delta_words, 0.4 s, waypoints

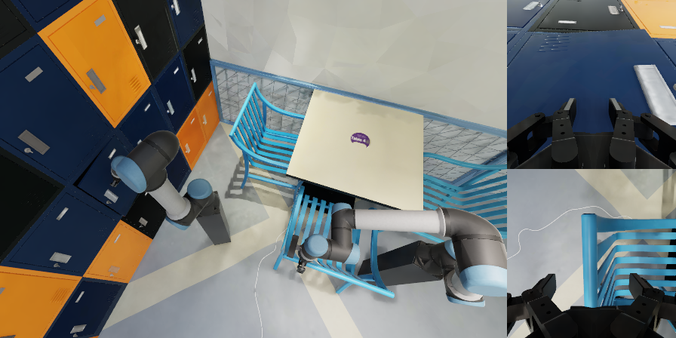R 224 1144 174, 0 100 0, 35 0 94, 85. L -756 1166 594, -51 85 15, -30 -1 -95, 40. Camera 1270, 0 87 49, 100 0 0

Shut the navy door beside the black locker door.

R right 0 tipaway 0 open 1 L left 8 away 2 cw 2 close 1
